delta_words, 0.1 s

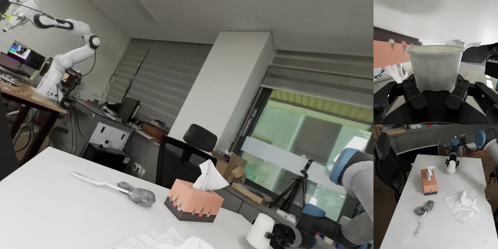R 420 186 759, -93 7 -37, 37 4 -93, 70. Camera 300, -3 -7 100, 89 -45 0

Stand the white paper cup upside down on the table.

R right 7 down 2 away 1 tipnear 3 tipright 1
